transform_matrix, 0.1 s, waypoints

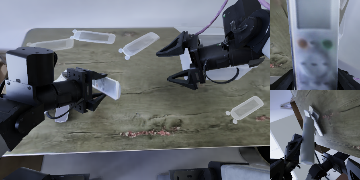R 282 -106 220, 18 82 -54, -37 -45 -81, 81. L 260 71 167, 50 -65 -57, 70 -7 71, 51. Camera 34 0 557, 47 -5 -88, -4 -100 3
right matrix: 0.913 -0.368 0.176 0.282 -0.342 -0.454 0.823 -0.106 -0.223 -0.811 -0.540 0.220; gripper: 0.081
left matrix: 0.501 0.704 0.503 0.260 0.755 -0.072 -0.652 0.071 -0.423 0.706 -0.568 0.167; gripper: 0.051

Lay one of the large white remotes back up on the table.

right matrix: 0.900 -0.400 0.177 0.288 -0.313 -0.307 0.899 -0.081 -0.305 -0.864 -0.402 0.225; gripper: 0.080
left matrix: 0.634 0.566 0.528 0.263 0.625 0.028 -0.780 0.036 -0.456 0.824 -0.336 0.212; gripper: 0.037
